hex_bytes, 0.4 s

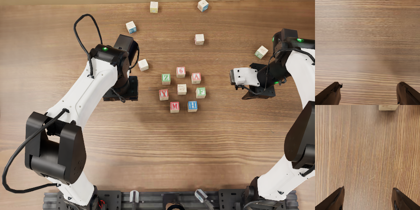R 271 794 313, -34 94 -3, -4 2 100, 46. L -120 790 291, -1 100 0, 100 1 3, 52. Camera 895, -1 95 32, 100 1 0

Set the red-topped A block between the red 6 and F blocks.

7E47F17EB80A8048057DA8008008008008008006C3
